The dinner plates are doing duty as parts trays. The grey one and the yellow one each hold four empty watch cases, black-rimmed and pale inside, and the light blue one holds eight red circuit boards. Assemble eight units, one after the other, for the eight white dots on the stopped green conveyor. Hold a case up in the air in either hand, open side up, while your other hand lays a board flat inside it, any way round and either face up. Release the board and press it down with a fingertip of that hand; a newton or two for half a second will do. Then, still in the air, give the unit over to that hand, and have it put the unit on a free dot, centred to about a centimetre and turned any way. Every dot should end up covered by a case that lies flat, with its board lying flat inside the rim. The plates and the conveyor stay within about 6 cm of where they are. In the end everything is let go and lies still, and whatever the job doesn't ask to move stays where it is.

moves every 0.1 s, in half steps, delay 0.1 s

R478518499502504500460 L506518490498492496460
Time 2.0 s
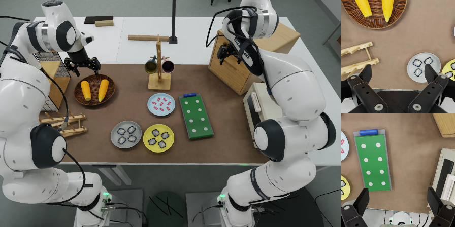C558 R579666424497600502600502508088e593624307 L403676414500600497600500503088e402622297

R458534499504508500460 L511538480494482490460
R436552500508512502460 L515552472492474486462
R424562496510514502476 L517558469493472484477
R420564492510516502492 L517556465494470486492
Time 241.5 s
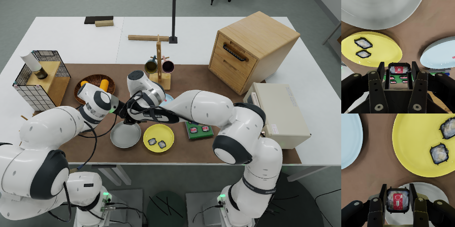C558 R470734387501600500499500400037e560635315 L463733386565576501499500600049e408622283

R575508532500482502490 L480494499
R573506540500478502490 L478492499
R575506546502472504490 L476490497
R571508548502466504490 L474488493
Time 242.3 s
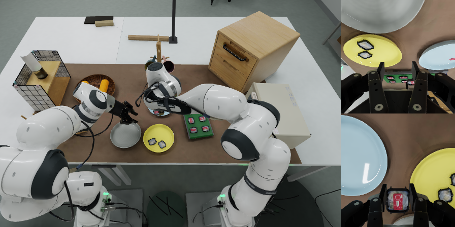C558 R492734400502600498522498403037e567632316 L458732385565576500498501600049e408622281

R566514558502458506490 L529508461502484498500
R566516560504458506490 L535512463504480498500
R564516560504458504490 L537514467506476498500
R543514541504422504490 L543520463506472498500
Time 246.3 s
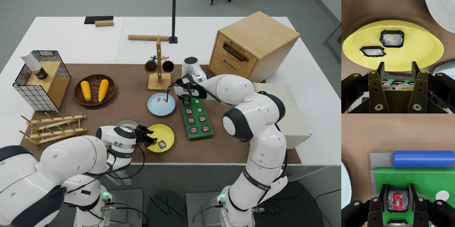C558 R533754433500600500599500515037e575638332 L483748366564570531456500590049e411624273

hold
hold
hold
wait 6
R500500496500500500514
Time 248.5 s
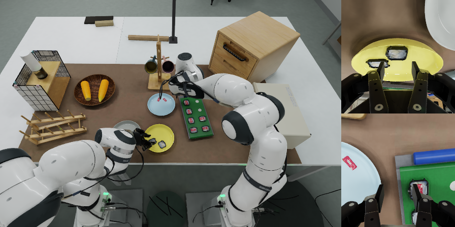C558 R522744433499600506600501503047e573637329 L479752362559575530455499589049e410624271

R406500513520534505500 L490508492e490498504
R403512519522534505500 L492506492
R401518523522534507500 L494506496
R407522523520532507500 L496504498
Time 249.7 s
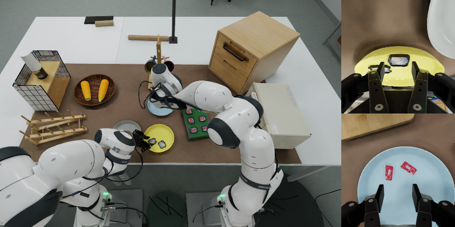C558 R491747434498597523595509470047e560643330 L477754360557577528455501590049e409624272

R477508517508508502500 L504514506e507496532
R478508515508508502500 L506514508
R482506515508506502500 L508510508
R482510513508504502500 L510510508
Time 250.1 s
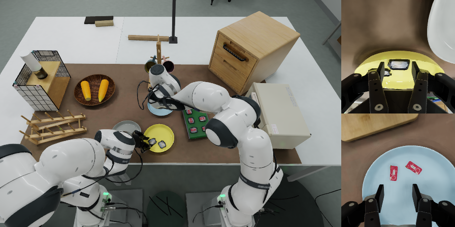C558 R489748435498597524594510468047e559644330 L476756360557577528456501590049e410623274

R484512513506504502500 L512508510
R488510514506504500500 L512506510
R490506514506504500500 L512504512
R492502514506502500500 L512502512
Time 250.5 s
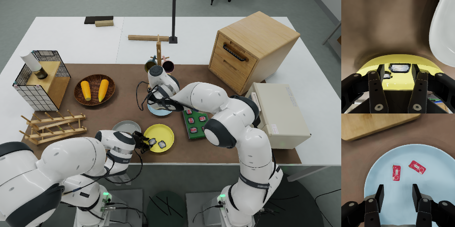C558 R487750435498597525594511467047e558645331 L476757359557577527456501590049e410623275

R492500512506502500500 L512500514
R494500512506502500500 L512500514
R494500512506502500500 L510500512
R496502510 L506502510
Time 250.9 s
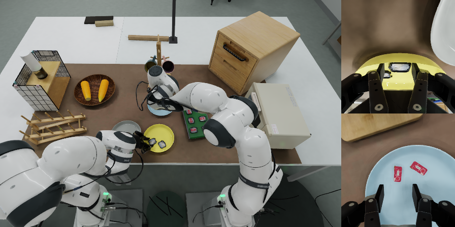C558 R487750436498597526594511467047e557645331 L477757360558577528455501590049e410623276

R496502506 L502502506
hold
hold
hold
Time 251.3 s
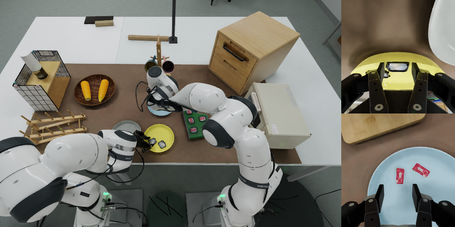C558 R486750437498596527594512467047e557646331 L478757361558577528455501589049e411623279

hold
hold
hold
hold
hold
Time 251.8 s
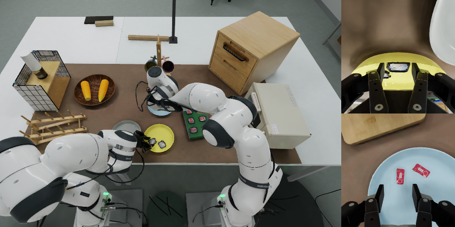C558 R486750437498596528594512467047e557646331 L478758361558577528456500590049e411623279

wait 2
R498504502484502500483 L498496500502500500460
R496508504468502499483 L498496500500500500460
R496516502454502497484 L498498500500500500460
R492524502446500498500 L498500498500500500463
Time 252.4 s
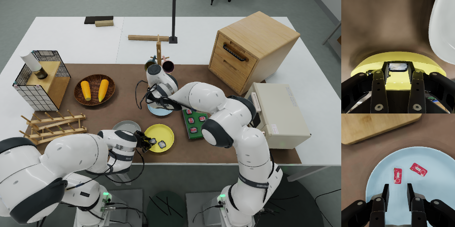C558 R487750436500598521593508464030e556648333 L478757361558576529456500590037e411623278

R488534500458498501500 L502496502500500500463
R484544498472496505500 L506492506500500500463
R484536496482496505500 L514484512
R484522490486496506500 L519476521500502500490
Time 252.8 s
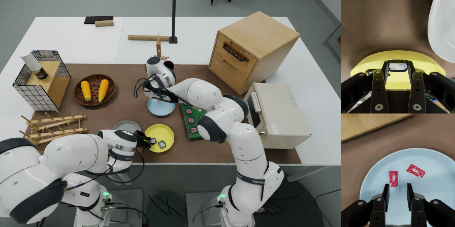C558 R488756437502600505593500462030e554656340 L478756361558576529455500589037e411623278

R486504488490496506500 L521462535498512502490
R488494488490496506500 L521450547498520502490
R492492488490496506500 L504440558498526500490
R492494488490496506500 L492436558496532498490
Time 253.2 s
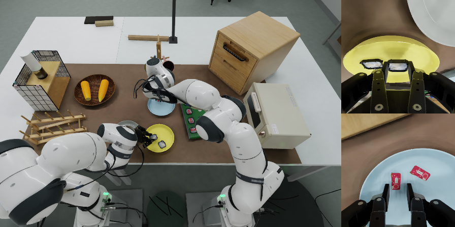C558 R487757437502600503593499462030e554658341 L480751367558577527461498592037e410623277

R494498492492498504500 L489452542496526496490
R498500494 L473454541494526496490
R498504498 L463456541494528498490
R498504498 L467464535494524498490
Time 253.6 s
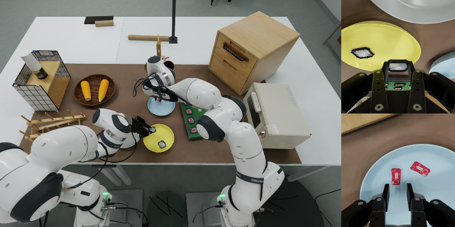C558 R487756436500600499593500463030e554659342 L476743375562577517476498597037e407623277

R498508500 L463464537494524498490
R500510500 L463468531494524498490
R500510500 L463470527496524500490
R500506502 L473480521496520498490
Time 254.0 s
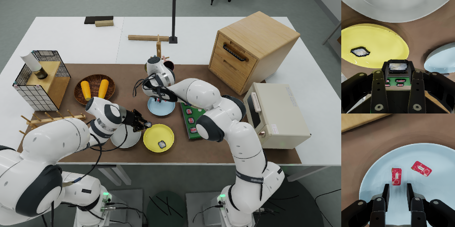C558 R486757436500600499593499464030e554659342 L471738380563577512484498599037e407622278

R500506502 L477486517496518498490
R500506502 L480490515496518498490
R500506502 L478492515496518500490
R500506504 L480494515496516500490
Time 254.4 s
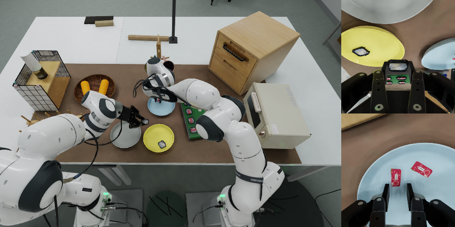C558 R486758435501600498593499464030e554660342 L467734382564577508490498600037e406622278

R500504504 L484498513496514500490
R498504504 L486500514494512500490
R498504504 L484502511494512498490
R498506504 L482502513494512498490
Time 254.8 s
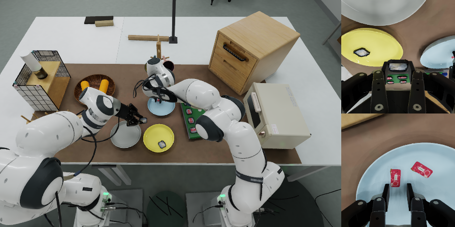C558 R486759435501600498593499464030e554660343 L465733384564577506494498600037e406622279

R498508504 L482502513494512498490
R498508504 L486504510496510500490
R498508504 L490504508496508500490
R498508504 L494506504496508500490
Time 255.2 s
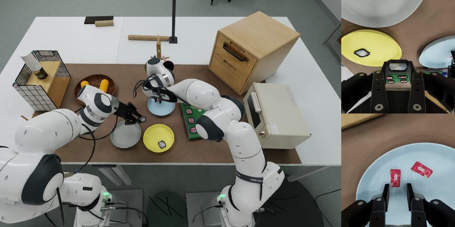C558 R486759435501600498593499464030e554660343 L464732385564577504496498600037e406622281

R498508504 L494506504496508500490
R498506504 L494506504494508500490
R498506504 L494506504494506500490
R500506502 L494506506496504498490
R502506500 L498506504
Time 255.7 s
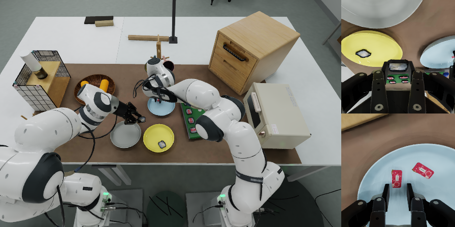C558 R486759436500600499593500464030e554660343 L463732385564577502498499600037e406622282

R502506498 L500504502
R504506498
R504506498
R504506498
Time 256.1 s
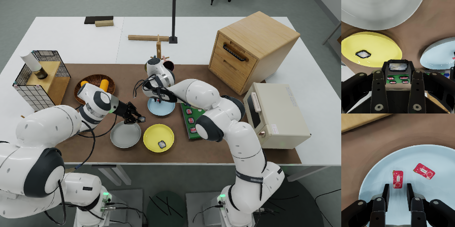C558 R486759436500600499593500464030e554660343 L463733386565576501499500600037e406622284

R504506498
R504506498
R504506498
R504506498
R504506498
R504506498
R504506498500500500471
R504506498500500500471
R504506496500500498472
